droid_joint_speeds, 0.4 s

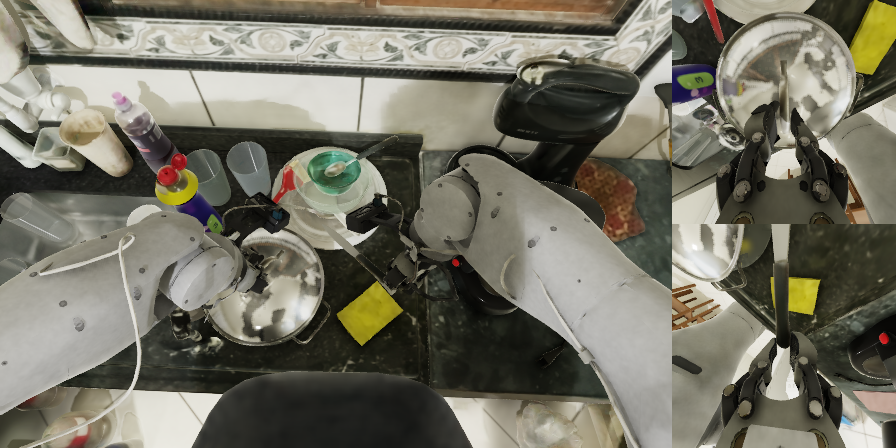R joints -108 84 110 -97 83 -22 67, 349 -102 165, -23 26 -94, 62 -71 -34, 18. L joints 96 71 -113 -120 -63 0 -40, 361 139 160, 21 -14 -97, -57 -82 0, 13. Camera 186 -9 804, 40 2 -92, 4 -100 0

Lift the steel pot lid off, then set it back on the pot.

[0.00, 0.00, 0.00, 0.00, 0.00, 0.00, 0.00, 1.00, -0.06, -0.01, -0.01, 0.00, -0.01, -0.01, -0.05, 1.00]
